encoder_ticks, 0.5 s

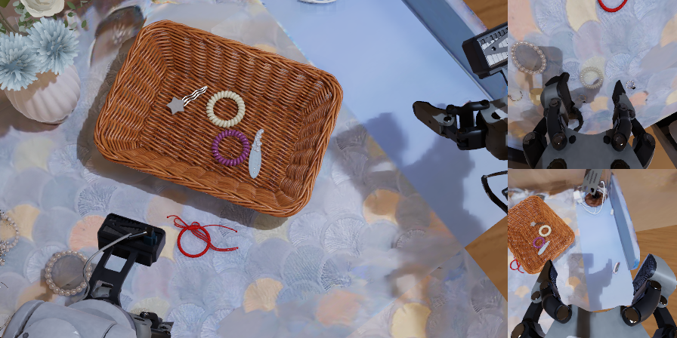R joints -88 -80 92 -127 -78 -3 63, 463 -240 209, 82 12 -55, 14 -99 0, 121. L joints 49 -40 -28 -109 35 16 -67, 348 185 50, 17 -14 -97, -57 -82 1, 65. Camera 234 76 916, 28 -9 -96, -31 -95 0
1045,1138,3098,603,1165,2016,2770,121,2609,1587,1734,808,2445,2234,1284,65

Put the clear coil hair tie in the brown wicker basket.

1045,1138,3098,603,1165,2016,2770,121,2623,1589,1744,821,2453,2227,1308,65
